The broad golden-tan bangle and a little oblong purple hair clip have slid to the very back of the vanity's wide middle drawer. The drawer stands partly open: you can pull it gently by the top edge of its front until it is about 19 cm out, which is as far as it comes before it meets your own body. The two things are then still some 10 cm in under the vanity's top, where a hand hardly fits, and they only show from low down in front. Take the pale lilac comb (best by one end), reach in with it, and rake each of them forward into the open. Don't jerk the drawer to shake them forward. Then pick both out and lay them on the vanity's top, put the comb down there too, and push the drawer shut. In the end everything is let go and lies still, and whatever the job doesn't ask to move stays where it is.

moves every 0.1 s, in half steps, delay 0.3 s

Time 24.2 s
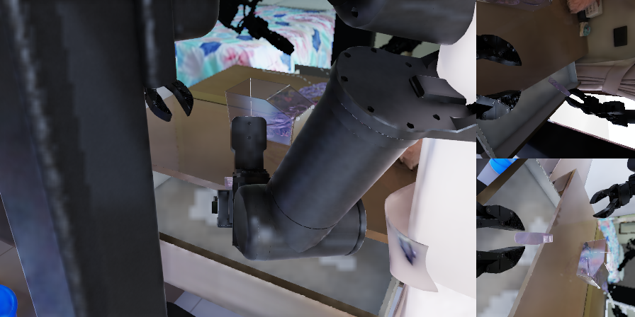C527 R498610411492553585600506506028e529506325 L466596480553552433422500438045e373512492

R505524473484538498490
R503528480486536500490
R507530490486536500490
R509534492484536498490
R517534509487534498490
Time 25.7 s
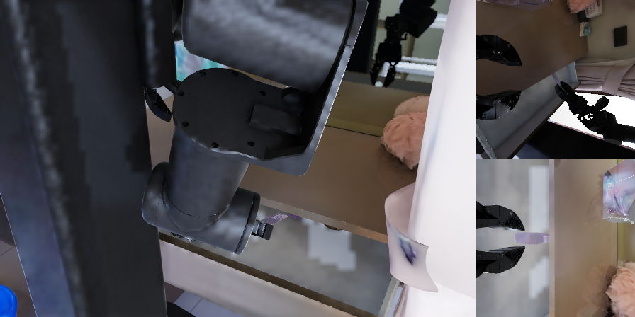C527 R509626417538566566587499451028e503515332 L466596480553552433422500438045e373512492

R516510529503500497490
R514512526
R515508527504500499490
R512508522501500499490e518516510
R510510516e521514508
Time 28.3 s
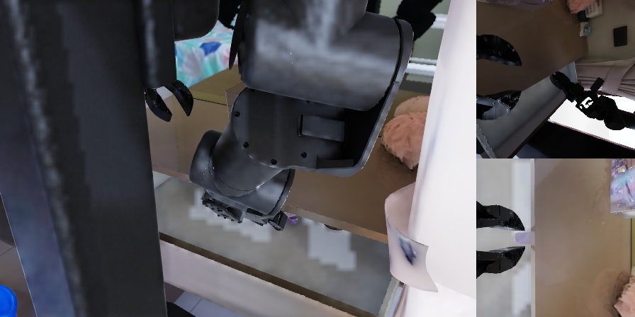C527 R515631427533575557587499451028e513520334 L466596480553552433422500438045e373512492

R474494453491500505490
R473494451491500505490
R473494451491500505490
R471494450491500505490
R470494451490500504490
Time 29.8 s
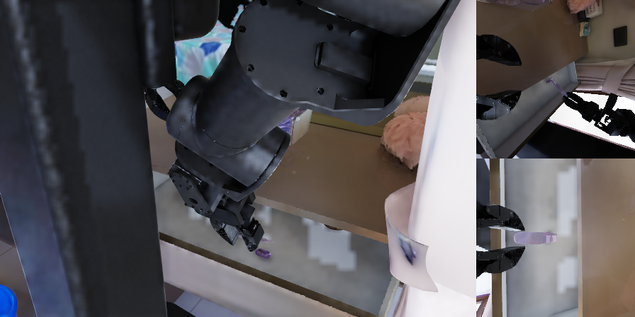C527 R503621399523589540587500451028e517501322 L466596480553552433422500438045e373512492

R520496492
R516496493
R514496495
R513496493
R514496495
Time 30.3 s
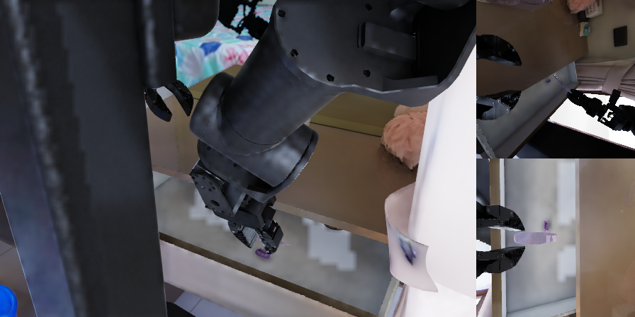C527 R510619396523589540587499451028e522497321 L466596480553552433422500438045e373512492

R513498493
R509498497
hold
hold
hold
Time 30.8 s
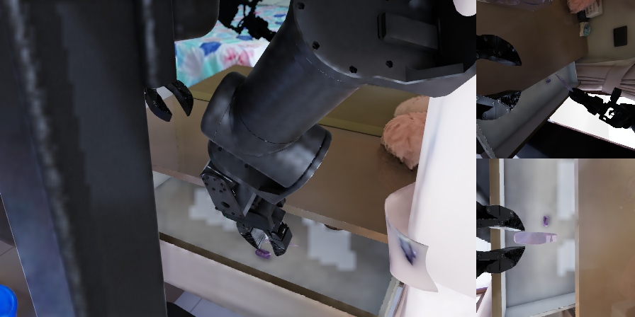C527 R513619394523589540587499451028e524496321 L466596480553552433422500438045e373512492

R527510496514500492490
R554522493527500482490
R540524484516502488490
R535524508510502490490
R546522539517502489490
R539518532514500492490
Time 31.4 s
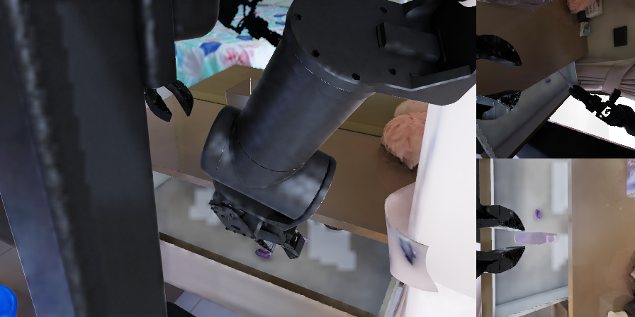C527 R519621394529582549587499451028e523497321 L466596480553552433422500438045e373512492

R532518539509500495490
R531520553507500493490
R524512549507500496490
R522512546506500497490
R524516546
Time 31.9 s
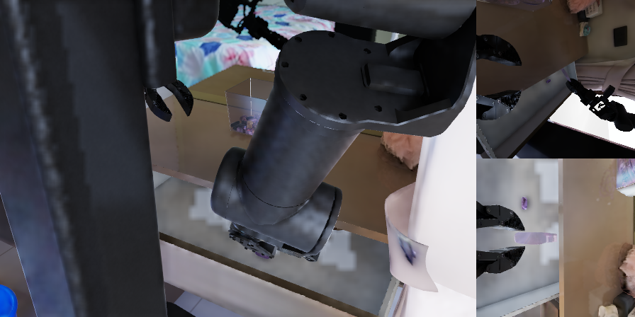C527 R528626401534575557587499450028e521505324 L466596480553552433422500438045e373512492

R520510539504502499490
R518506533e491518511
R515508530501500499490
R516506529
R514506526
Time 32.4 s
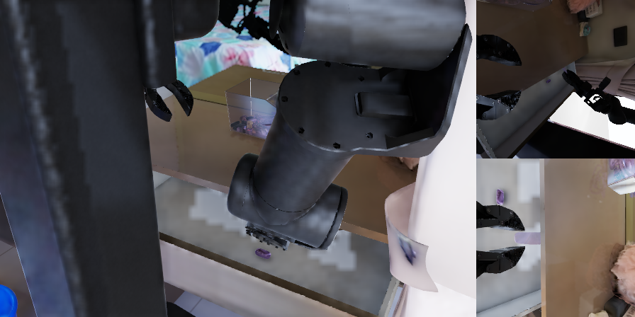C527 R534629412536572560587499450028e520512328 L466596480553552433422500438045e373512492

R509506521
R508506517
R507506513
R505508511499500501490
R505510511
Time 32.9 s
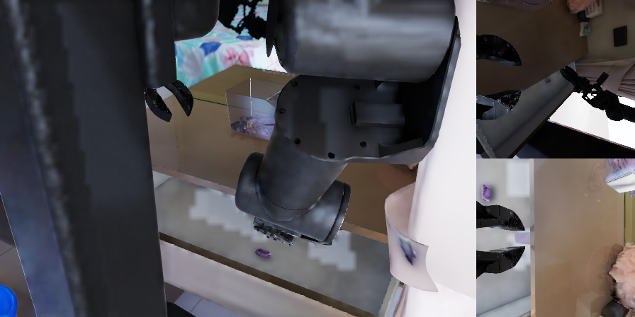C527 R537631417536571561587498450028e520515330 L466596480553552433422500438045e373512492

R505510511497502503490
R503508509
R501504504
hold
hold
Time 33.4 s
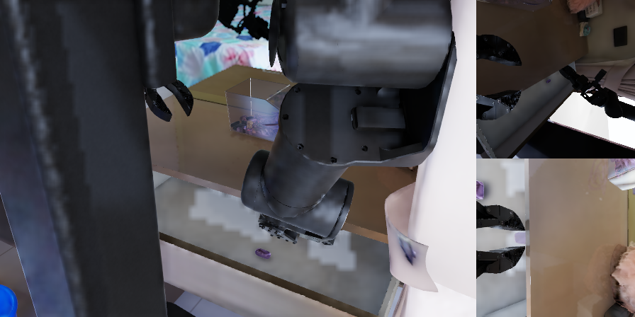C527 R538633419535572559587499450028e521517331 L466596480553552433422500438045e373512492

hold
R496494493489500505490
R490488484480500511490
R488480478477498514490
R482480473474498514490
R481480468476498512490
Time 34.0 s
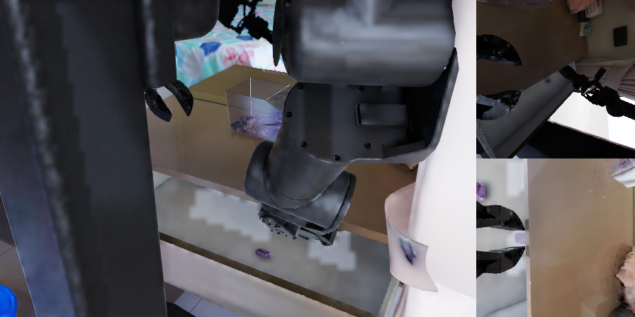C527 R537633419534577555586499449028e522516331 L466596480553552433422500438045e373512492

R480482467477500514490
R480486461478500512490
R480486461483500511490
R477488456483500511490
R476490454481498509490
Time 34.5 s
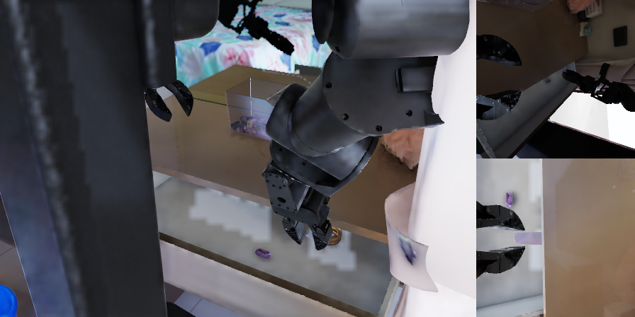C527 R532629410523591536586498449028e528510327 L466596480553552433422500438045e373512492

R477490456481498509490
R477490456481500509490
R478490457481500509490e493494496
R477490456481498509490e490496496
R478490457481500509490
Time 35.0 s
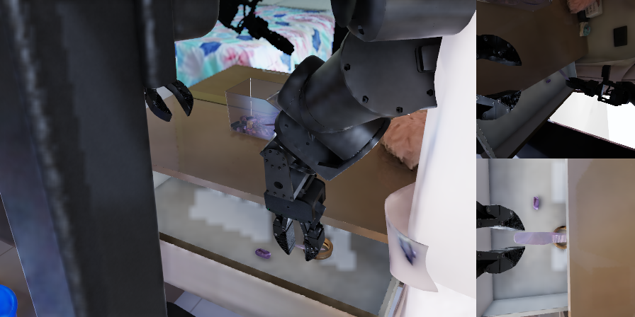C527 R526627399513597520586499450028e531506326 L466596480553552433422500438045e373512492

R480492461484500510490
R488494476490500507490
R499468496
R507442510
R508458512
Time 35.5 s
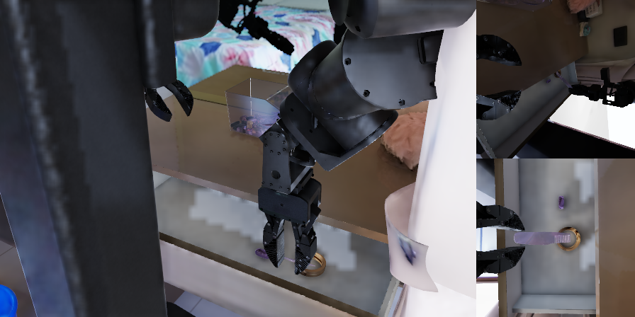C527 R520625388504600504587498450028e530505325 L466596480553552433422500438045e373512492

R506486503
hold
hold
hold
hold
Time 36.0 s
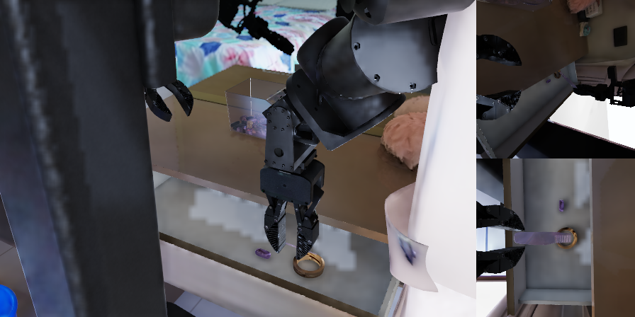C527 R521617389504600503587499450028e530501323 L466596480553552433422500438045e373512492

R484480507513504490490
R466458513527510482490
R436448506531512487490
R433450503530512488490
R463468525524504491490
R489486549521496493490
R512494550517496492490
R520502547510494496490
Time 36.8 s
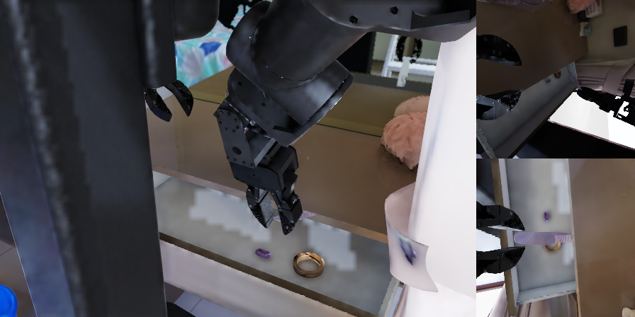C527 R515607394520594527583498444028e523488318 L466596480553552433422500438045e373512492

R528510556507490496490
R542510570510488493490
R530506549507494496490
R530506546507494496490e503530511
R531510556507490496490
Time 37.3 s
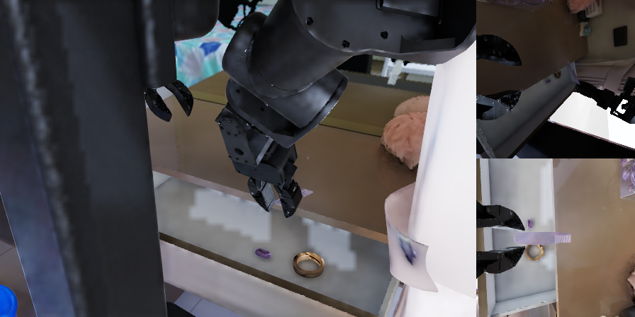C527 R518607407523590538586500449028e523493320 L466596480553552433422500438045e373512492

R542510567509490495490
R531506547507494496490
R530506546507492496490
R533510555507490496490
R538508563509490495490
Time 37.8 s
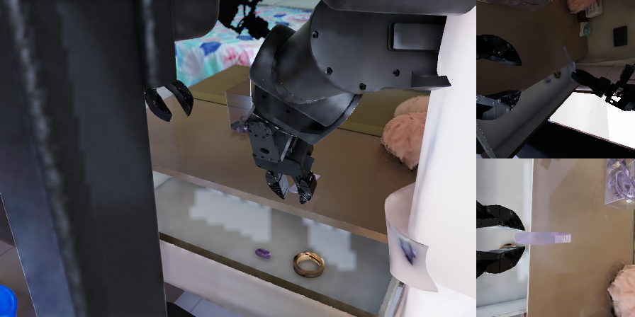C527 R526609420522586545590500455028e526503323 L466596480553552433422500438045e373512492

R527506546507492496490
R519512534506494497490
R516516529503494497490
R518514527503496497490
R512512524504496499490
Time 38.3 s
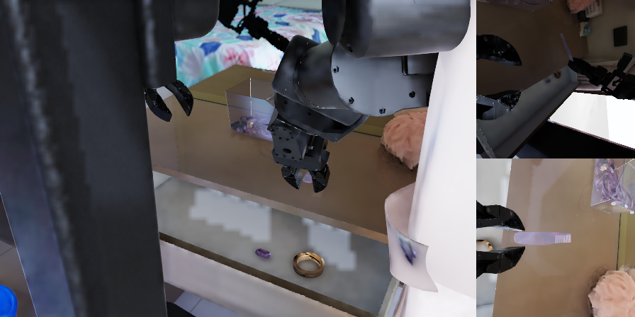C527 R533611431521583552593500462028e530510328 L466596480553552433422500438045e373512492

R509510519
R505506511
R501508507
R497514503
R499514501
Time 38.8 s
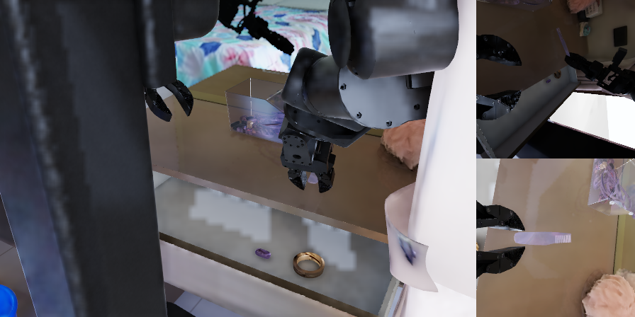C527 R536614436521582554594499465028e532515331 L466596480553552433422500438045e373512492

R499514501
R498512504
R498506504500500500515
R498502504501500499515
R499500501501500499513
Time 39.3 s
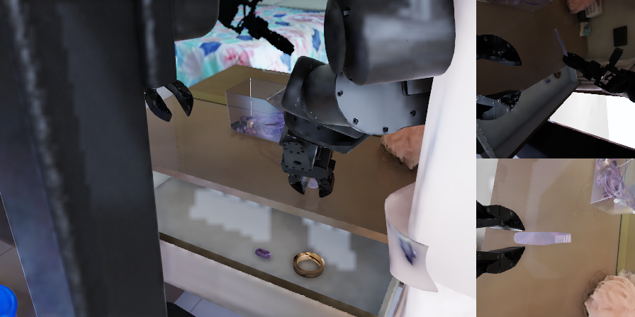C527 R537618436521582554594499465028e532516332 L466596480553552433422500438045e373512492

R497502500500500500506
hold
hold
hold
hold
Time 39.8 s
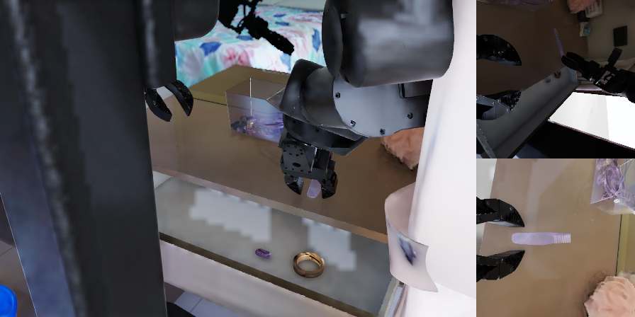C527 R536618437521581554594499465041e531516332 L466596480553552433422500438045e373512492

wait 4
R491480476
R481462451
R478474430501500501522
R479490423503502500522
R483500433500502500516
R483514436501504501518
R490524435504504499514
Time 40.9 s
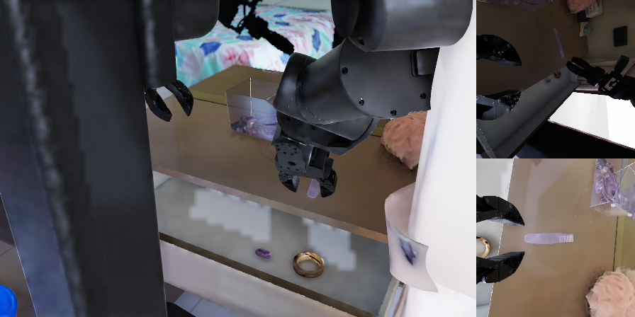C527 R534613428522580556593499464052e531508327 L466596480553552433422500438045e373512492

R489528439501504499510
R494540459500504500506
R501548475
R506546480503502500500
R504526490
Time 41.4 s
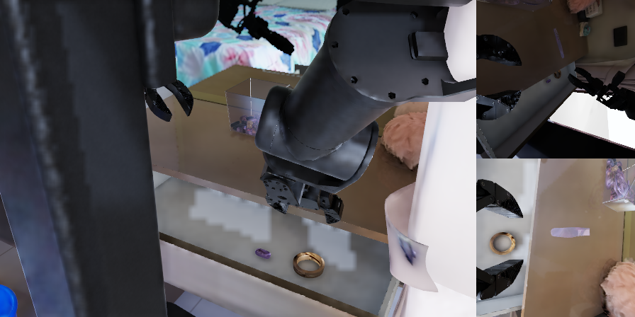C527 R531617414525578558592499461074e528501323 L466596480553552433422500438045e373512492

R504524493
R504524499
R504524499
R503518500
R503514500
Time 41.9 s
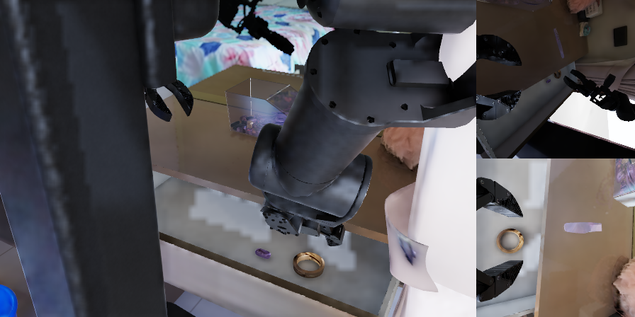C527 R532626410525577558592500460076e524505325 L466596480553552433422500438045e373512492

R504514499e486510505
R503514497501502499500e483510505
R506514497
R504512499
R501506501
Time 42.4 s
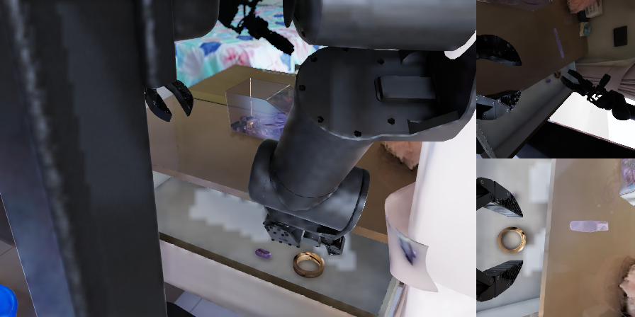C527 R532630410525577559592500460076e522508326 L466596480553552433422500438045e373512492

hold
hold
hold
hold
R501516504
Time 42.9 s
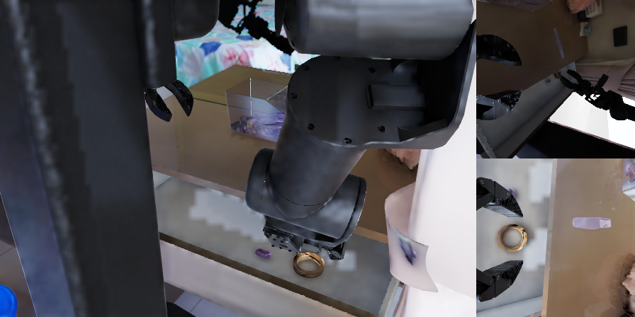C527 R533632409527577558591500459076e521511327 L466596480553552433422500438045e373512492

R501528507
R503530509
R504524507
R504518504
R503516503
R500516503
R500514503
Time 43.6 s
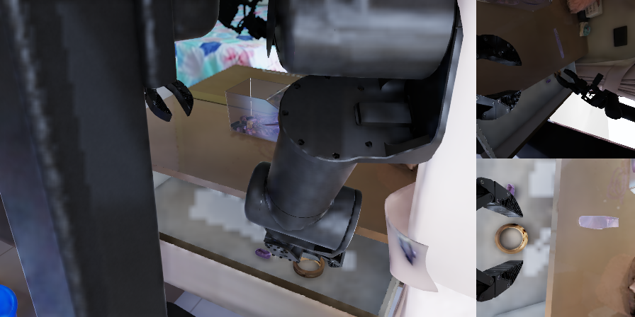C527 R534638411526577558591500459076e520515330 L466596480553552433422500438045e373512492

R501514501
R501514501
R500508500501500501460
R500502500501500501460
R501500499500500500460
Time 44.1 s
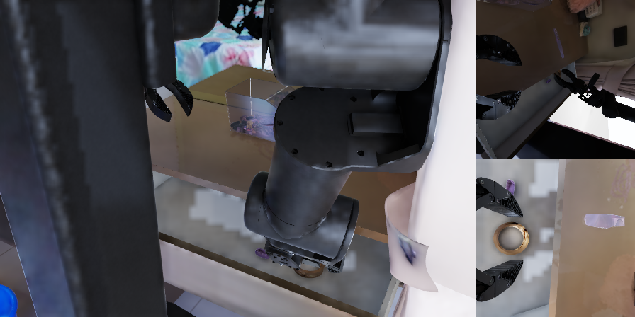C527 R534642411526577559591500459076e519518332 L466596480553552433422500438045e373512492

R501500499500500500460
R501500499500500500460
R501500499500500500460
hold
hold
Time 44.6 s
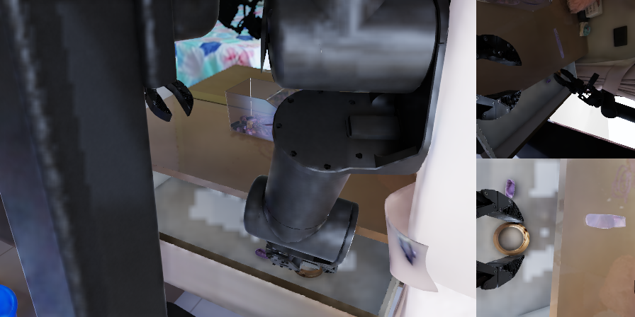C527 R534642412526576559591500460058e519517332 L466596480553552433422500438045e373512492

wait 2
R487462504500496500490
R476424509500494500490
R469404511500494500490
R469404511500494500490
R467404515500492500490
R468406522500492500490
R472436543501492501490
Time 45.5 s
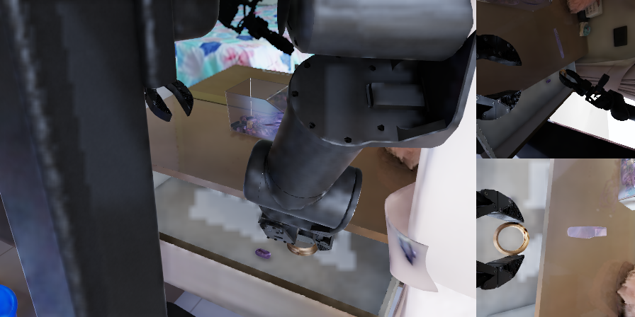C527 R529628413524576560593500462058e522509327 L466596480553552433422500438045e373512492

R479466562501492501490
R487480568501494499490
R490486573501494499490e484540518
R488494578501494499490
R492496579503496500490
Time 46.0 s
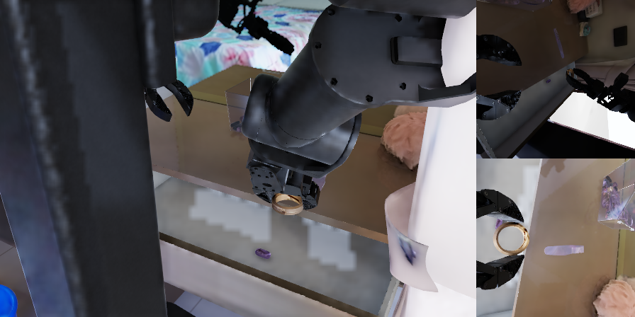C527 R523613422519577561595501469058e526503324 L466596480553552433422500438045e373512492

R491496580503494500490
R492496579503494500490
R493496573
R496496551503498500490
R495504538
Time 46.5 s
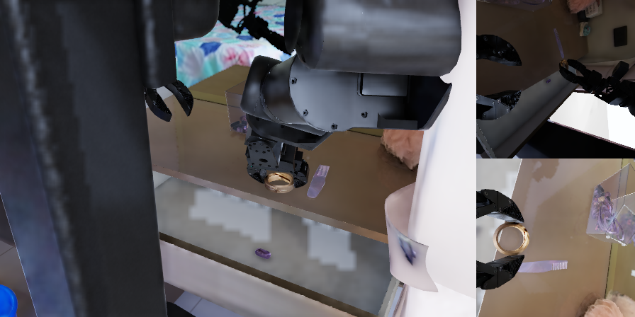C527 R520612440516577561597500475058e523515330 L466596480553552433422500438045e373512492

R495512532501496499490
R495512532
R497510525
R497506520
R498508510
